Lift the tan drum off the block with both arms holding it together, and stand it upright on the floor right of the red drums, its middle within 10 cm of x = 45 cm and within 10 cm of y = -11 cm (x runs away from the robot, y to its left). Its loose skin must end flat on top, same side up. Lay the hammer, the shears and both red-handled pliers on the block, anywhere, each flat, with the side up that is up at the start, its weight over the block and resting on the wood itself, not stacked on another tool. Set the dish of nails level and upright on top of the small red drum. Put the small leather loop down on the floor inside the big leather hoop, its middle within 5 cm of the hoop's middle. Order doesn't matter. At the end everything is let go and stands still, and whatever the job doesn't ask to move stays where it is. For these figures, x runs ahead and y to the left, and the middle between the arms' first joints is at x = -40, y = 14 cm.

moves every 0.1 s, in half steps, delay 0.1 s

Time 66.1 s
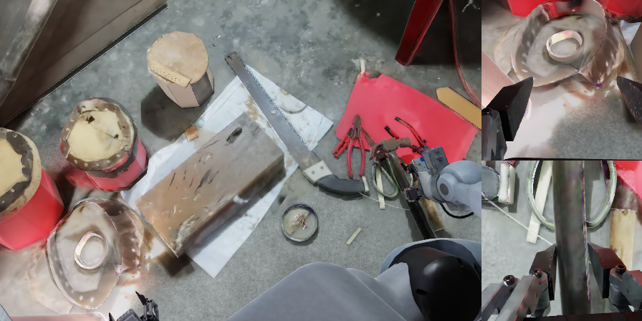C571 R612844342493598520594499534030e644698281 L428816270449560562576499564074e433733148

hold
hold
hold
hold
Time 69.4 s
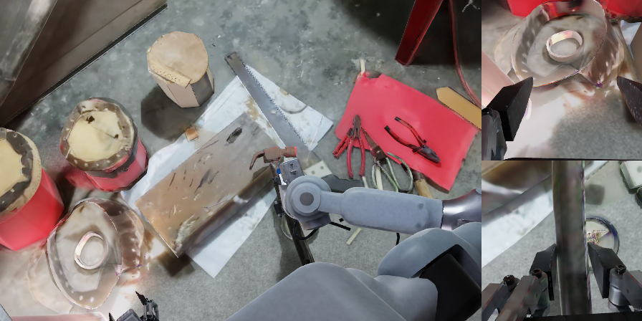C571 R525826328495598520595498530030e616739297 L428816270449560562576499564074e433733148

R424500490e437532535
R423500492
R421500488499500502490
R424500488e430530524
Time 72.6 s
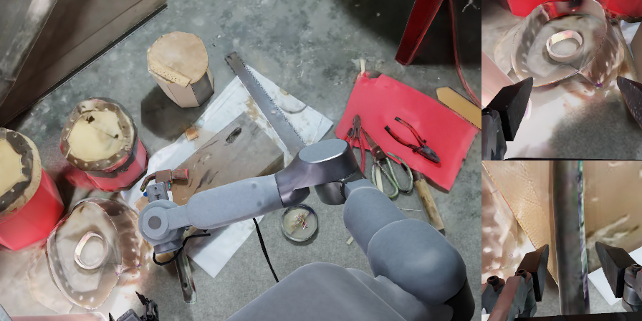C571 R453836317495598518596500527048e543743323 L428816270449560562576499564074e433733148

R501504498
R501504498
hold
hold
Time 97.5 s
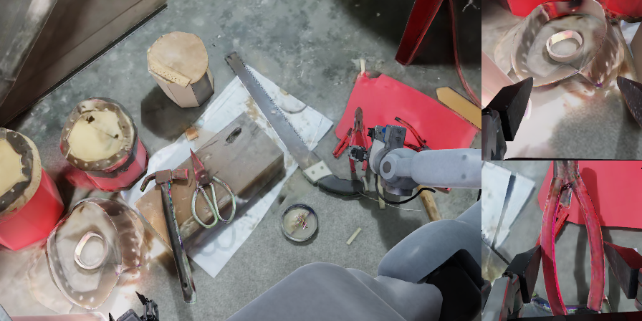C571 R580846374489587548599516493059e629703314 L428816270449560562576499564074e433733148

R438460487500484500490
R436458486500484500490
R434456486499484502490
R435456487499484502490
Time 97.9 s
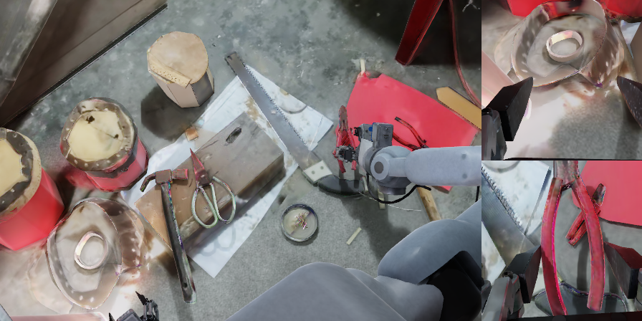C571 R569839372485587546599515504059e629700315 L428816270449560562576499564074e433733148

R434456489502484501490
R434458486502482501490
R430466484500482500490
R434472486501484498490
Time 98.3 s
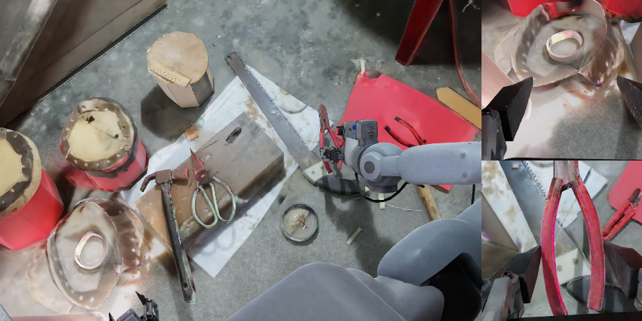C571 R557831369480587544598515515059e629699316 L428816270449560562576499564074e433733148

R427480487501484498490
R424488483500484496490
R421494484500484496490
R420496485500482496490
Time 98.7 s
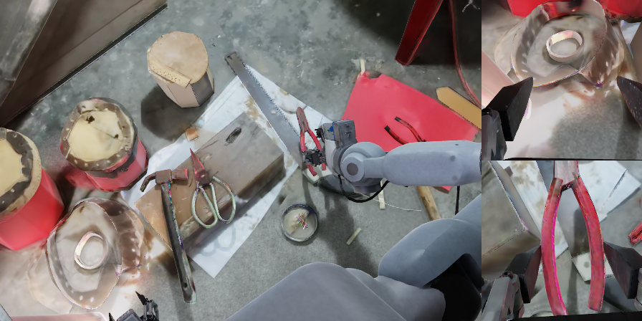C571 R543828366478588542596512526059e626703317 L428816270449560562576499564074e433733148

R422498486500484496490e478556498
R425498486502484497490e476558497
R424500483502484497490
R429500483501484494490
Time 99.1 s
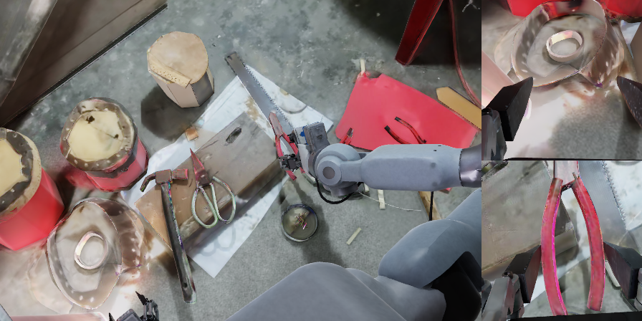C571 R528828363476588540592508537059e621714317 L428816270449560562576499564074e433733148

R425498486501484494490
R428500488501484494490
R427500487501484494490
R428500488501484494490
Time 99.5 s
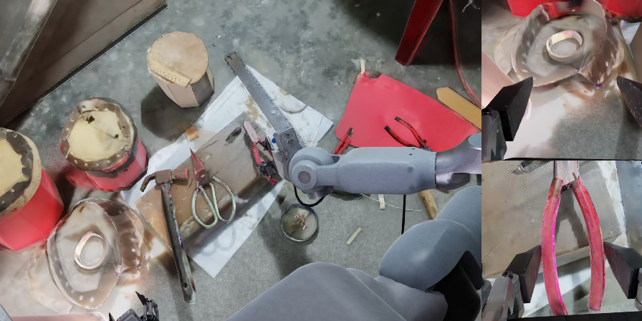C571 R514828360475589538588504548059e613723319 L428816270449560562576499564074e433733148

R427500487501484494490
R434502489503486495490
R456500495502490497490
R472514497500492496490
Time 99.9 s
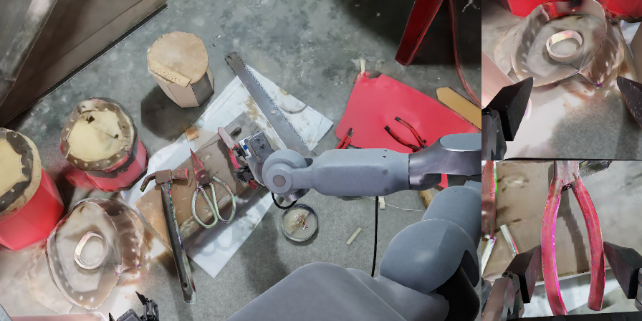C571 R500828357475590536583501556059e604731321 L428816270449560562576499564074e433733148

R477522500502494497490
R477524496
R492524498
R499522502e488496512
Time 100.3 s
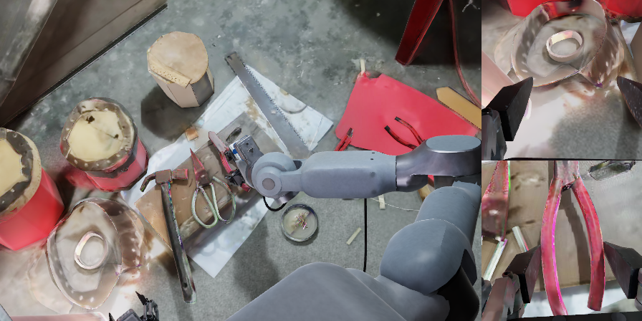C571 R495832356475590535581500559059e599734322 L428816270449560562576499564074e433733148

R502520501e490492513
R501516503
R501516503
R499510502
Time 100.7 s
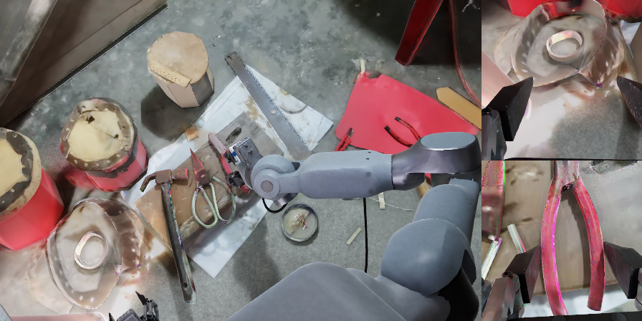C571 R495835356475590535581499559059e598734323 L428816270449560562576499564074e433733148

R502512501
R502514501
R503512499
R501506498499498497514e495494509
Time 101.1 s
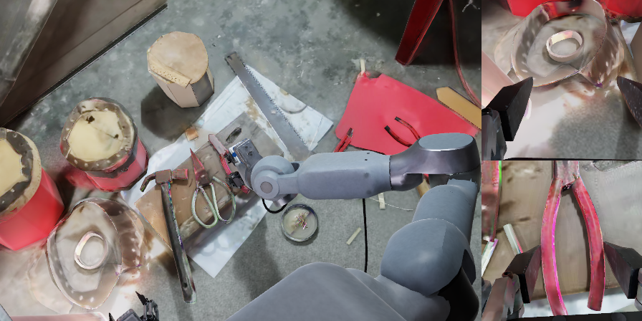C571 R495837356475590536581499559059e597734323 L428816270449560562576499564074e433733148

R501502498498498499513e495492509
R500502500500498500511
R504504500
R504504498
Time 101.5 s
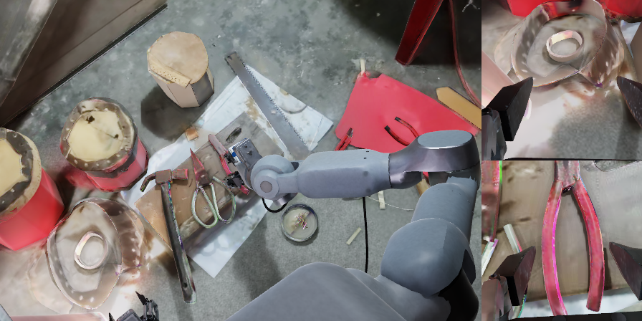C571 R495837357474590535580499560070e597733324 L428816270449560562576499564074e433733148

R504502498
R501502498
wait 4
R500488500
R500476500
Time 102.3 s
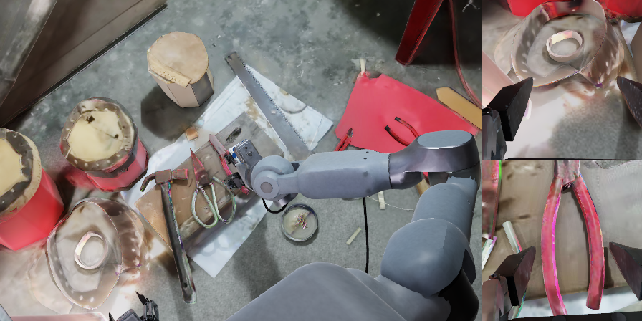C571 R495838356475590535580499560070e597733324 L428816270449560562576499564074e433733148

R503458502
R509446505
R530458508498494499500
R547476511498490499500
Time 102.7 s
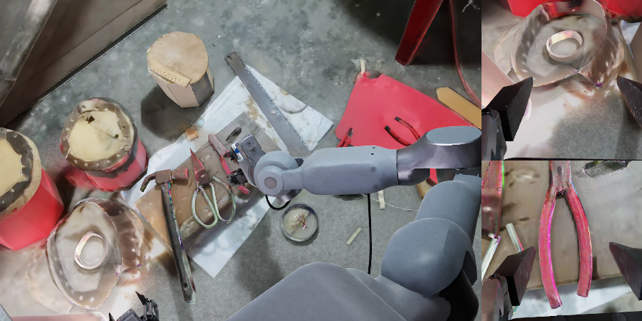C571 R498831357475590534580499560070e601729325 L428816270449560562576499564074e433733148

R565490515498490496494
R569496513498490496494
R569498513498490496493
R570500511498490496500e537444504
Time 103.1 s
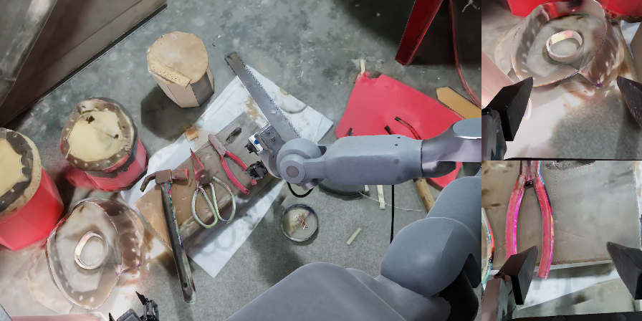C571 R510828360474591531575499566065e609720325 L428816270449560562576499564074e433733148

R570498511498488496494e536444502
R569496513498488496500
R569496513498490496494
R571498514498490496500
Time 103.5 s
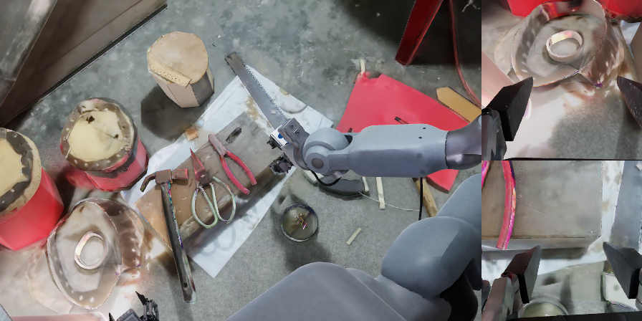C571 R524828362474593527570499572059e617709324 L428816270449560562576499564074e433733148

R574500516499490495495
R576502517497490494500
R572504515496492495500
R575506519498494496500
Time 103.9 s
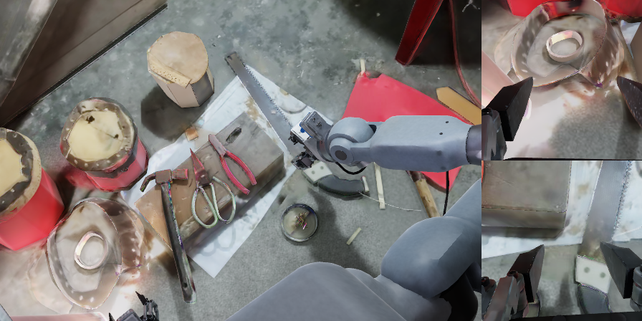C571 R537828365474594523564499577054e622701322 L428816270449560562576499564074e433733148

R573510518499494497500
R574516516499494497500
R572518515499496497500
R574520516499496497500
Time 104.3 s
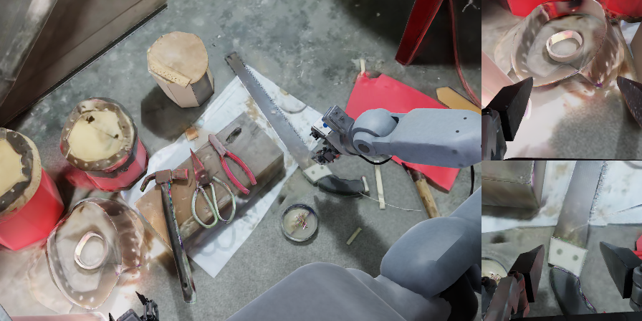C571 R551830368474594521560498580053e626696320 L428816270449560562576499564074e433733148

R574520516498496496500
R577520515498496496500
R574518516499496497500
R577520515499496497500
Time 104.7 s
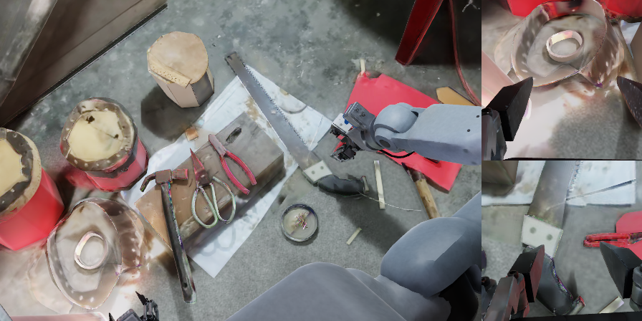C571 R564834371475595519557499582053e627693319 L428816270449560562576499564074e433733148

R574520516499496497500
R576520517500496496500
R576518517499496495500
R575518514
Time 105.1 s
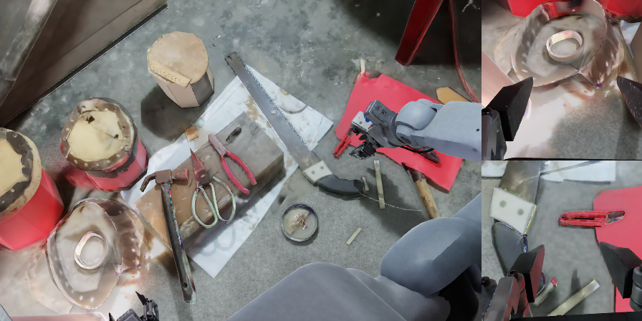C571 R578837374475595518554498584053e628693319 L428816270449560562576499564074e433733148

R576518517499496497500
R575520514499494497500
R574520516499496497500
R574520516498496496500
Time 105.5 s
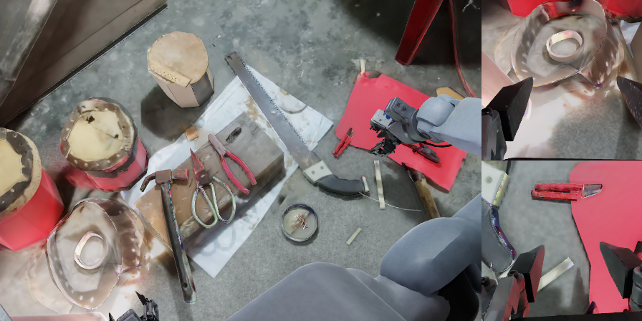C571 R591841377476596516552499586053e628694319 L428816270449560562576499564074e433733148

R575520514
R576518517499496497500
R577520515499494497500
R571518514
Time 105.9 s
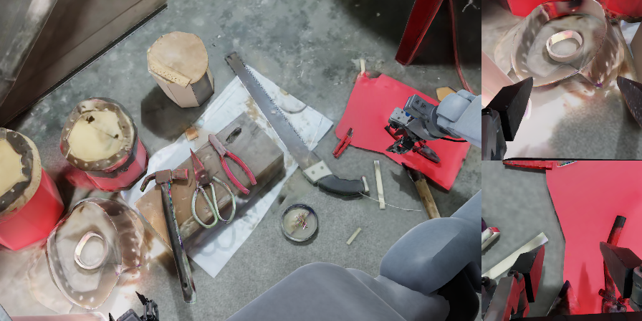C571 R605844380476596514548499588053e626697319 L428816270449560562576499564074e433733148

R550512509
R540510507499498497500
R534510506
R535508507499498497500
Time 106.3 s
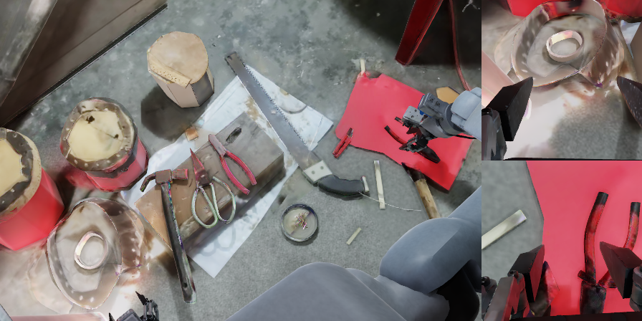C571 R614847382477596513547499588053e625701320 L428816270449560562576499564074e433733148

R532506505
R523506504e499518495
R513504501e501514494
R511502502500498500500
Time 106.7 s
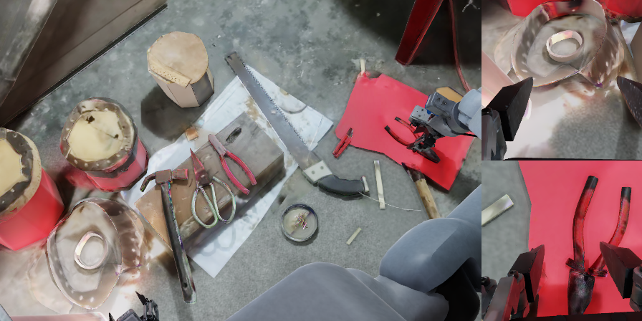C571 R619848383478597513546499589053e624704320 L428816270449560562576499564074e433733148

R511504502
R514504504
R517504503
R515504502
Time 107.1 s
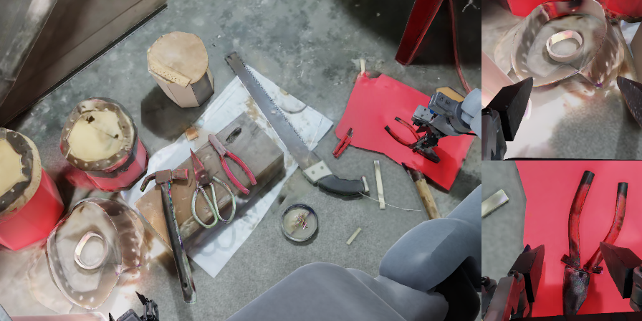C571 R621849384477597513545499589053e623706319 L428816270449560562576499564074e433733148

R509502501
hold
hold
hold
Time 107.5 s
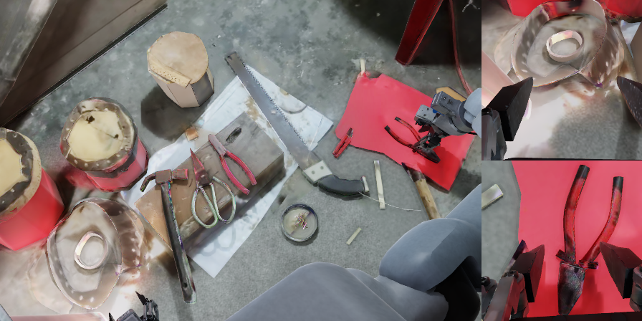C571 R623849384478597513545499589053e623707320 L428816270449560562576499564074e433733148

hold
R498506499498500499493
R498512499498500496493
R497526501498502496486
R497534505498502496489
R498536503498502496490
